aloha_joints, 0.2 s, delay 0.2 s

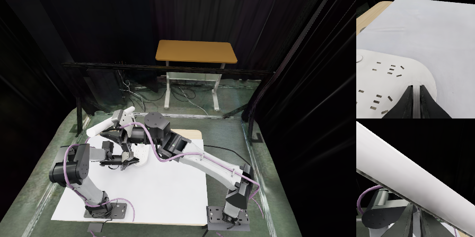R joints 63 102 106 0 -27 2, 173 207 485, 0 100 6, 100 0 -1, 7. L joints 10 102 34 -17 62 82, 261 205 42, 20 -86 -46, -97 -24 2, 7. Camera -87 -34 904, 62 0 -78, 3 -100 3
[0.173, 1.776, 0.599, -0.292, 1.086, 1.430, 0.08, 1.106, 1.778, 1.843, 0.002, -0.465, 0.038, 0.08]

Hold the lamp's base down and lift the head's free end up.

[0.175, 1.777, 0.591, -0.280, 0.971, 1.423, 0.08, 1.038, 1.749, 1.660, 0.008, -0.489, -0.013, 0.08]
